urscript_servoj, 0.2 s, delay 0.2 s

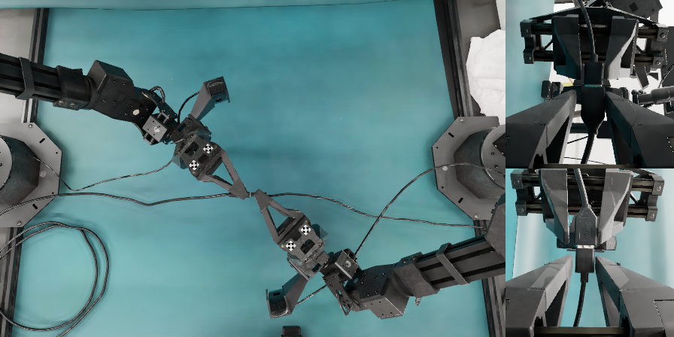R joints 36 33 27 79 -90 -127, -71 -23 127, 69 72 9, -15 1 99, 13. L joints 15 18 40 63 -68 -113, -52 13 130, -65 -76 -10, -14 -2 99, 16. Camera -128 -6 676, 20 0 -98, -2 -100 0
servoj([0.6246, 0.5783, 0.4635, 1.3819, -1.5652, -2.2111]) # right
rq_move(197) # right
servoj([0.2704, 0.3225, 0.6962, 1.1011, -1.1833, -1.9677]) # left
rq_move(182) # left

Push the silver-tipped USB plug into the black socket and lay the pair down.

servoj([0.6141, 0.5725, 0.4707, 1.3691, -1.5571, -2.1981]) # right
rq_move(75) # right
servoj([0.2715, 0.3252, 0.6978, 1.0759, -1.1838, -1.9551]) # left
rq_move(255) # left
